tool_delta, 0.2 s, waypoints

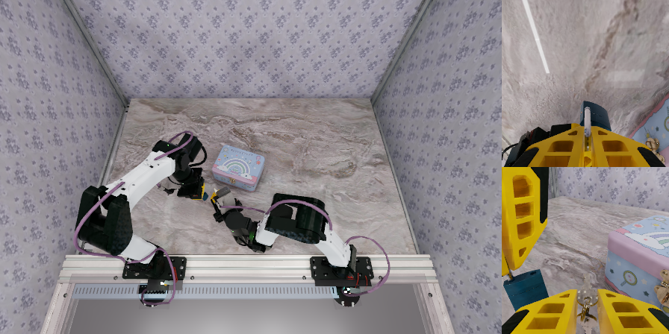R -116 875 399, -51 12 85, 86 -2 51, 13. L -173 848 388, 23 97 -6, 9 4 100, 4. Camera 945, 0 86 50, 100 0 0

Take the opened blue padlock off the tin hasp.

R497494498502499499487 L499491496501499499496
